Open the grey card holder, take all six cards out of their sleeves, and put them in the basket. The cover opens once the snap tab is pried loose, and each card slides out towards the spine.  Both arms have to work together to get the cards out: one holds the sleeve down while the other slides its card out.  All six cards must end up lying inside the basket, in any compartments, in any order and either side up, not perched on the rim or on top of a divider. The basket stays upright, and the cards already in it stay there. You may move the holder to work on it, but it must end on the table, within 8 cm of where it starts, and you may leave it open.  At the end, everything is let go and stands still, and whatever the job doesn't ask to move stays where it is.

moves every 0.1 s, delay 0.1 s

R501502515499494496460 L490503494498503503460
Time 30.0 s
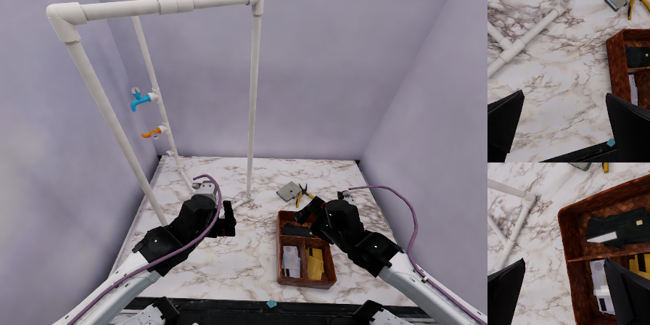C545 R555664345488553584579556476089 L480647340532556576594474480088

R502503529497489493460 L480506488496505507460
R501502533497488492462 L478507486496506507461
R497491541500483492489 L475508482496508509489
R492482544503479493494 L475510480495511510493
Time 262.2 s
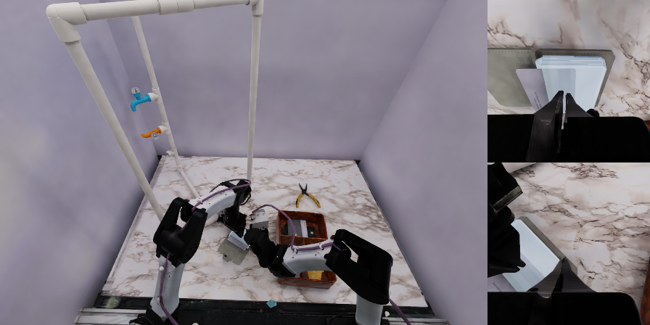C545 R512706355480541589598504521000 L493704350503600495555503584000

R511523490493499492500 L481502478494502507500
R511523490493499492500 L483502481494502507500
R511523490493499492500 L485502484495502507500
R511523490493499492500 L486502485495502507500
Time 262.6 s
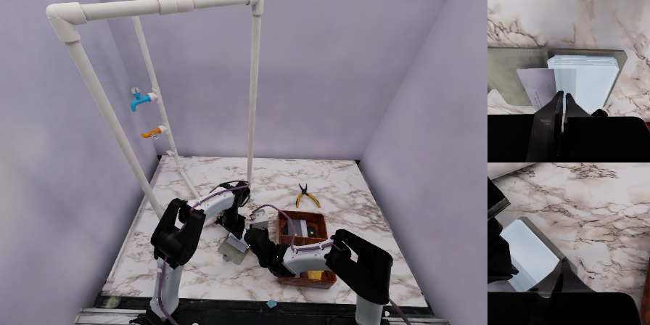C545 R512706355480541589598504521000 L491703348502600494555504584000

R511523490493499492500 L486502485495502507500
R511523490493499492500 L486502485495502507500
R511523490493499492500 L486502485495502507500
R511523490493499492500 L486502485495502507500
R511522490493499492500 L486502485495502507500
R511523490493499492500 L485502484495502507500
R511523490493499492500 L484502483495502507500
R510522490493499492500 L484502482495502507500
R510522490493499492500 L483502482495502507500
R510522490493499492500 L484502483495502507500
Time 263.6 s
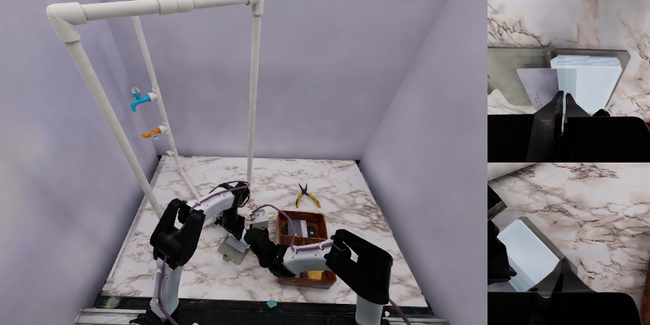C545 R512706355480541589598504521000 L491703347502600493555504584000

R511522490494499492500 L485502484495502507500
R511522490494499492500 L492496494501502503500
R511522491494499492500 L499490503507501498500
R512523491493499492500 L499482503507501498500
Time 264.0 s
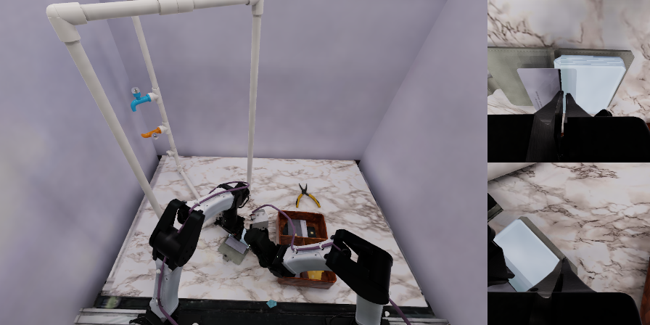C545 R512706355480541589598504521000 L491703347502600494555504584000

R512523491493499492500 L499475503506501499500
R511523490493499491500 L497478500504501500540
R511523490493499491500 L496481497503501501540
R511523490493499492500 L495482496502501501540
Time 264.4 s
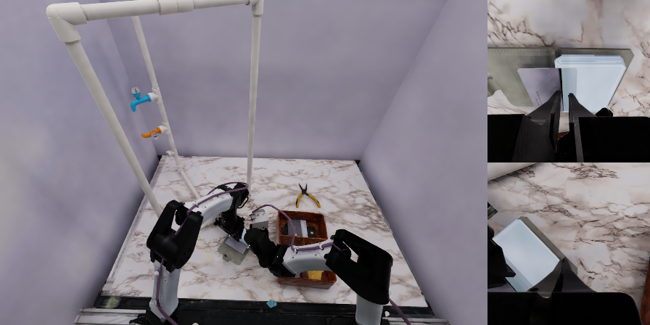C545 R512706355480541589598504521000 L491703346503600496555502584021

R511522491493499492500 L494485494503501500531
R511522490493499492500 L494489492504501499527
R510522490493499492500 L493490492506501498517
R510522490493499492500 L496490497509501497500
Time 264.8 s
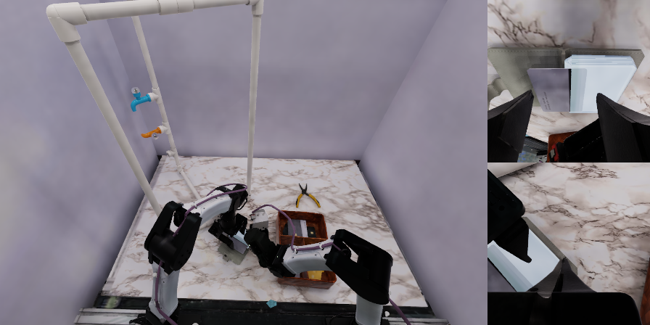C545 R512706355480541589598504521000 L489704344503600495555503584067

R511522490493499492500 L499489501509501497500
R511522490493499492500 L500488504508501498500
R511522490493499492500 L501488505506501499500
R511522490493499492500 L501487505505501499500
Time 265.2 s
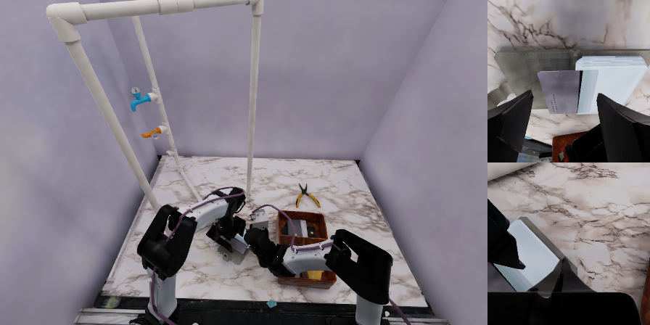C545 R512706355480541589598504521000 L488704342505600498555499584068

R511522490493499492500 L500487504504501499500
R511522490493499492500 L500487504504501499500
R511522490493499492500 L500488503504501500500
R511522490493499492500 L500490503503501500500
R511522490493499492500 L499495502
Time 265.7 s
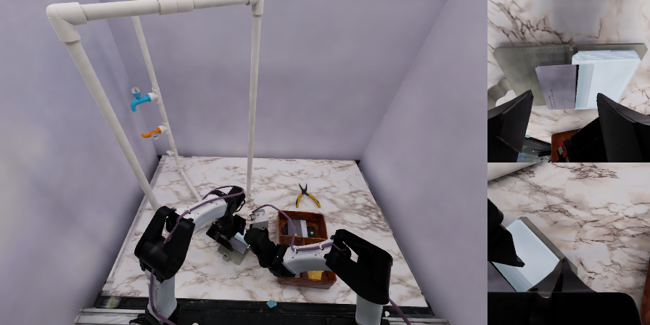C545 R512706355480541589598504521000 L488702343506600501555496584068

R511522490493499492500
R510522490493499492500
R510522490493499492500
R511522490493499492500 L501501501
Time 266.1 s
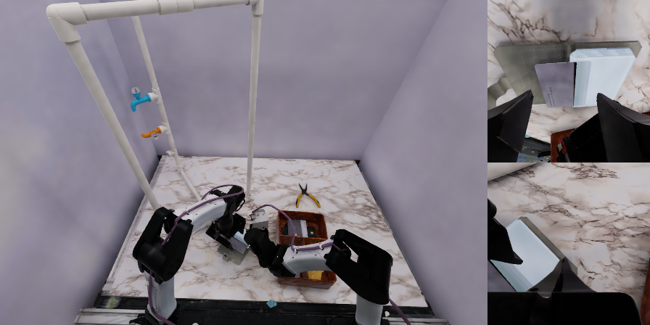C545 R512706355480541589598504521000 L488701344506600502555495583068

R511522491493499492500 L501503501
R511522491493499492500 L501505500
R511522490493499492500 L501507500
R510522490493499492500 L500509500
R510522490493499492500 L499511499
R510522490493499492500 L499511499
R511522490493499492500 L499511497
R511522490493499492500 L499511496
R511522490493499492500 L498511496
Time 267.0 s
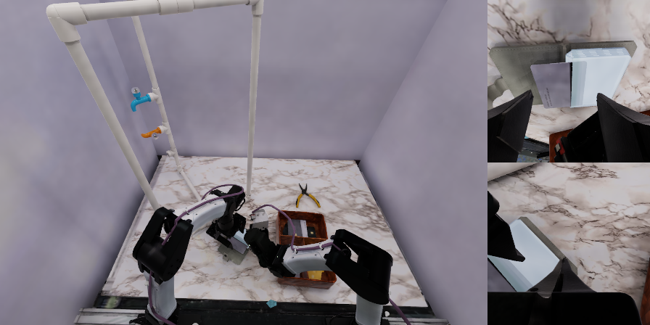C545 R512706355480541589598504521000 L489701344507600504555493583068

R511522490493499492500 L498511495
R511522490493499492500 L497511495
R511522490493499492500 L498511495
R511522490493499492500 L498509497
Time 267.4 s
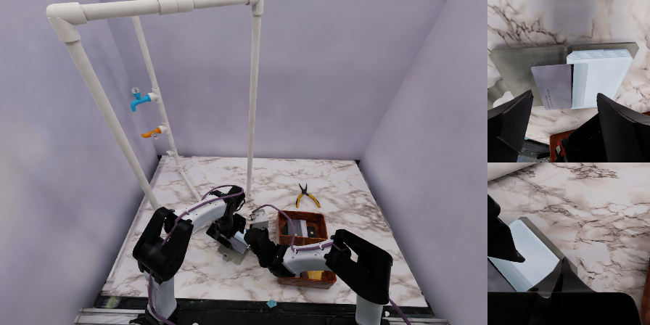C545 R512706355480541589598504521000 L488702344507600503555494583068

R511522490493499492500 L499506499
R511522490493499492500 L500502500
R511522490493499492500
R511522490493499492500
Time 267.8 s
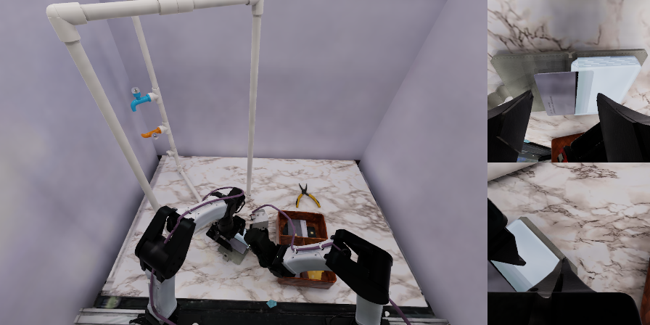C545 R512706355480541589598504521000 L488704343506600502555495583068

R511522490493499492500
R511522490493499492500 L500499500501500500480
R511522490493499492500 L500499500501500500480
R511522490493499492500 L500499500501500500485
R510522490493499492500 L499499500500500500495
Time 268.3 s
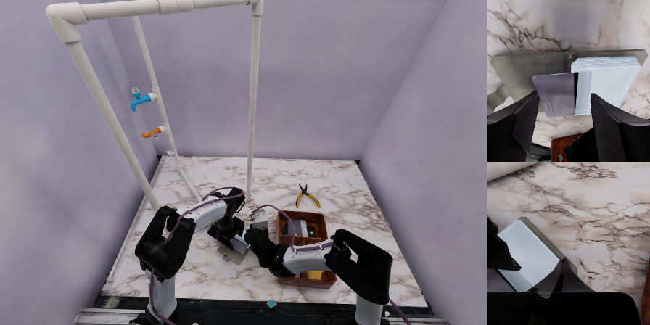C545 R512706355480541589598504521000 L488704343506600502555495583053

R511522490493499492500 L499499500500500500495
R511522490493499492500 L500499500500500500495
R511522490493499492500 L498496495500500500505
R511522490493499492500 L495493491
R511522490493499492500 L493493489
R511522490493499492500 L493493489
R511522490493499492500 L495493492
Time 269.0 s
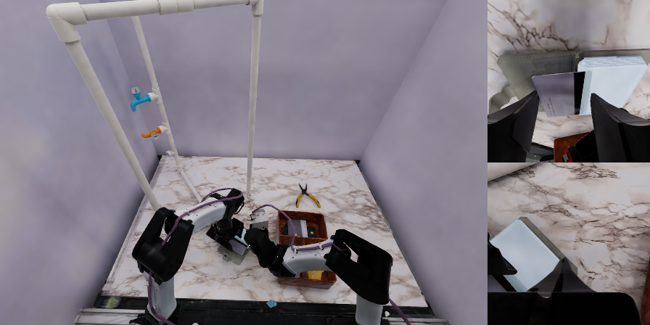C545 R512706355480541589598504521000 L487704342506600502555495583053

R511522490493499492500 L496493493
R511522490493499492500 L496493493
R511522490493499492500 L496493493
R510522490493499492500 L497493496
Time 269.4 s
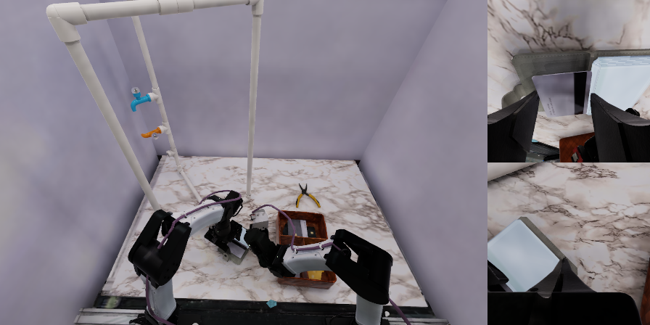C545 R512706355480541589598504521000 L485704339505600501555496583053

R511522490493499492500 L499493500
R511522490493499492500 L500493501
R511522490493499492500 L501493501
R511522490493499492500 L501493501
R510522490493499492500 L501493501
R511522490493499492500 L501494501
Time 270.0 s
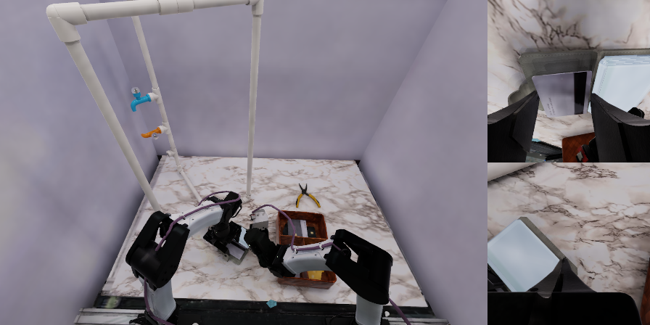C545 R512706355480541589598504521000 L485704338505600502555496583053

R511522490493499492500 L501495501
R511522490493499492500 L500497500
R511522490493499492500
R511522490493499492500
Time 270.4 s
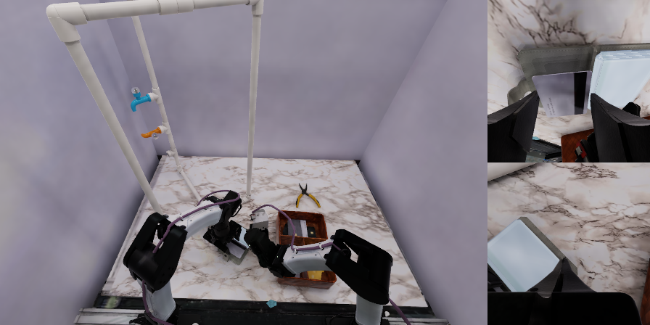C545 R512706355480541589598504521000 L485703339506600503555494583053

R511522490493499492500
R511522490493499492500 L501493501500501500500
R510522490493499492500 L501485502
R506508495497500496500 L504479507
R501494499500501499500 L508472514
R500490501500501501500 L509475515
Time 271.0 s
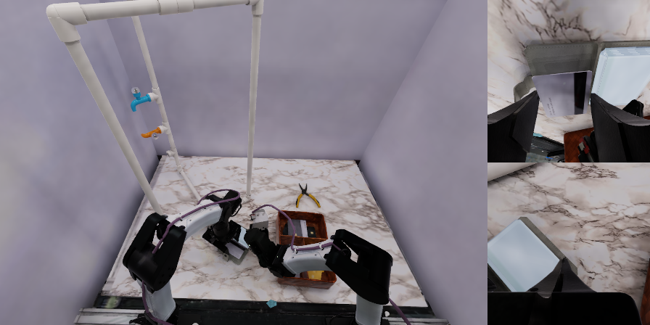C545 R512706355480541589598504521000 L485700338505600502556496583053

R502485501 L503477523
R503479500 L496481529
R502473499500500501500 L492481536
R503470501 L501482538502507502500
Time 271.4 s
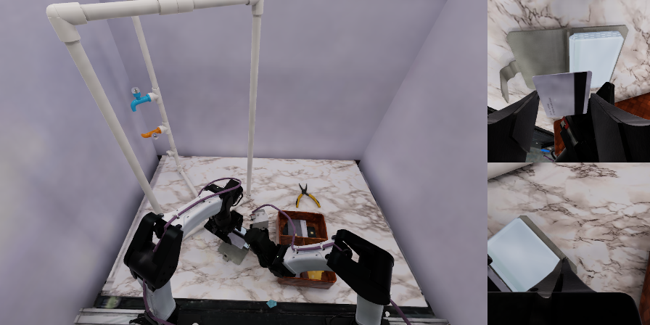C545 R512705354480543588598503521000 L486691346507600506556491583053

R503466503502501503500 L512484531504514504500
R500466506503502504500 L515489520504514504500
R495459495504502505500 L522488520506517504500
R490452483505502506500 L525488520507519505500
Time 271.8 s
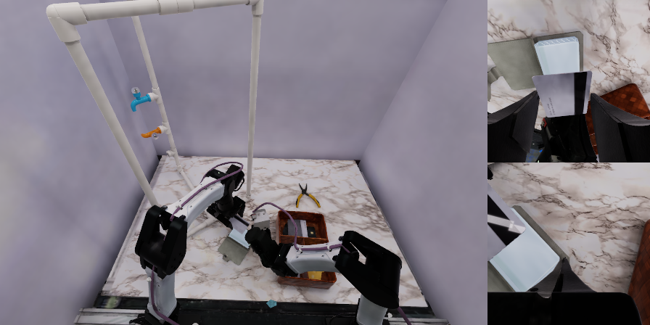C545 R515705352481547586597499522000 L489685356507599511563487577053

R488452485506502507500 L521492519506515505500
R484451483506498509500 L528493518508517505500
R485455485506495509500 L532495514508518505500
R488460490505496508500 L529497513507515504500
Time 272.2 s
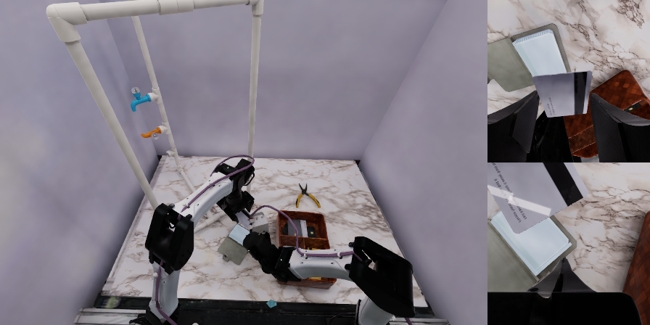C545 R513700345478548585596498527000 L496680361506598517575484565053

R486464486504490508500 L535497514509517504500
R484469483503484507500 L537497513510517505500
R486473486503485506500 L530498513509514504500
R481470484504482508500 L537500509510516504500
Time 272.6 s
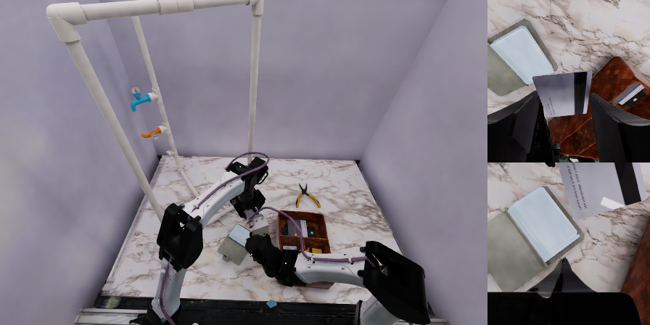C545 R512698341470549582593498536000 L506677363507597524585482550053

R476466483505480509500 L539502505510517504500
R477466486505483510500 L534502508510514503500
R475464485505481511500 L541502507511516503500
R473464485505480512500 L545502508513517503500
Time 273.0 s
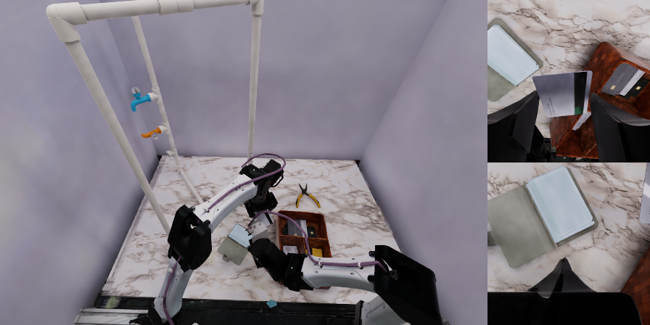C545 R511699335458553574586498551000 L515676362508595529592482534053

R475466487505483511500 L538501512512514502500
R473469487504481511500 L544503508513516501500
R469473487504478512500 L546504506514517501500
R472473490505482512500 L539503509512514500500
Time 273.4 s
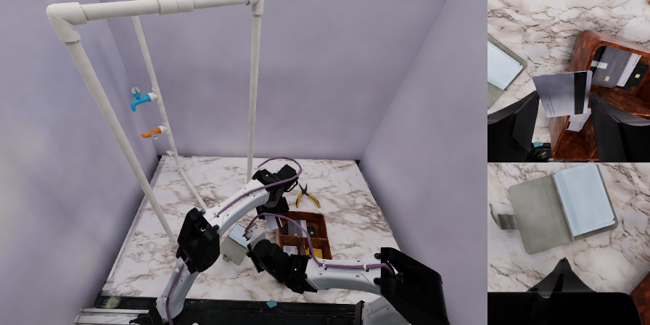C545 R508699329446554564576500565000 L525676361510593535597483517053

R470479494505485512500 L546502508514516500500
R466483499505488512500 L549502507515518500500
R469482503505491512500 L541502509513514500500
R469489506505494510500 L544511510511510499500
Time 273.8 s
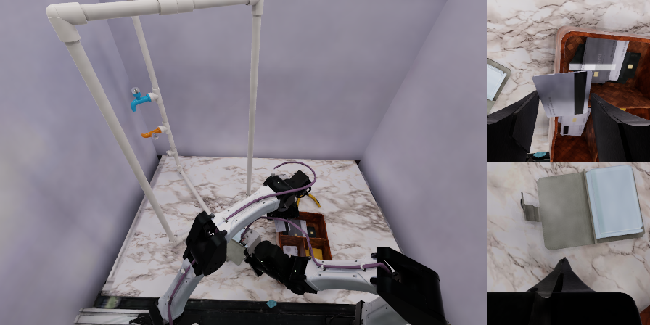C545 R503702325436554554565503576000 L536676359514590541599485499053

R469488509506497511500 L544518513508506498500
R468485511507499512500 L541521515507503498500
R471484511507500513500 L535527513505501498500
R472478511507500514500 L528526510504501497500
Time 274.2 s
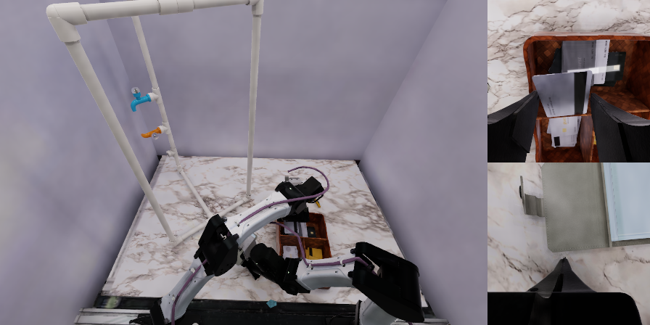C545 R501709325435557551563502578000 L545680360516588544599486491053

R475478509507500513500 L524523509504500496500
R479481508506500511500 L523519511505499495500
R482482506505500510500 L520518510504499496500
R485482505504500508500 L517522507503499498500
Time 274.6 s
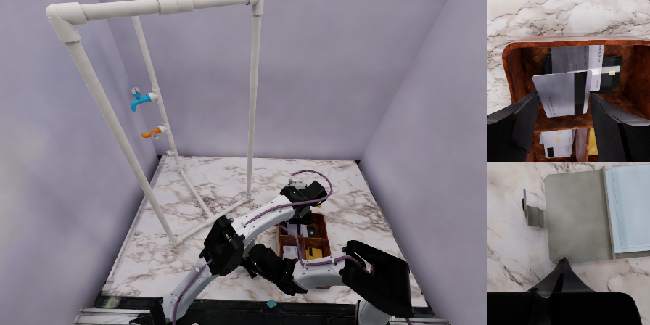C545 R498709326432552552562503578000 L549684361518588545598485490053

R486482504504500508500 L514523506503499498500
R487482504504500507500 L513522506503499498500
R487482504504500507500 L512521506503499498500
R487482504504500507500 L512519505503499497500
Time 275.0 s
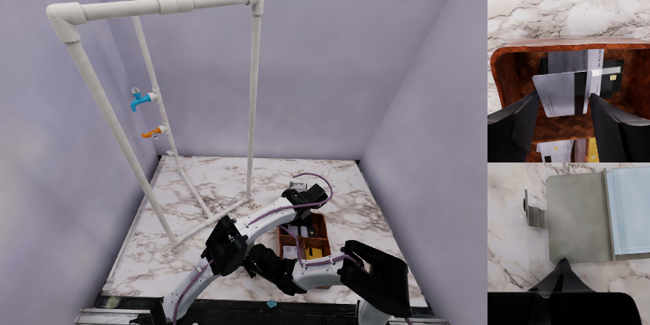C545 R498709327432551552562504578000 L550688361517588545598486490053

R488482503504500507500 L512520505503499497500
R489483503503500506500 L511519504502499498500
R491485504503500505500 L512512505502499497500
R494488504502501504500 L513508506503499497500
